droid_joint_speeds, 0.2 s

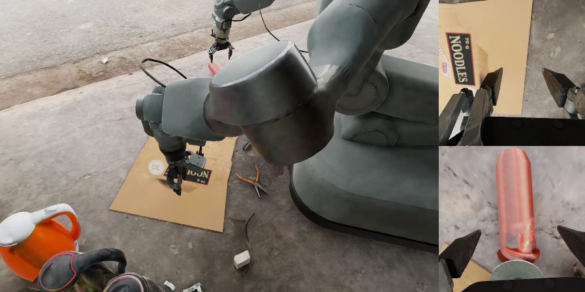R joints -29 40 -17 53 127 -34 53, 477 -542 107, 8 -11 -99, -79 -61 0, 101. L joints -11 -25 78 -97 44 -40 47, 376 339 196, -2 -1 -100, -7 100 -1, 55. Camera 149 762 869, 17 -66 -73, -97 -24 -1

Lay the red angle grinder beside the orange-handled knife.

[-0.01, -0.01, 0.00, 0.02, 0.01, 0.01, 0.00, 0.00, 0.00, 0.01, 0.00, 0.00, 0.00, 0.00, 0.00, 0.44]
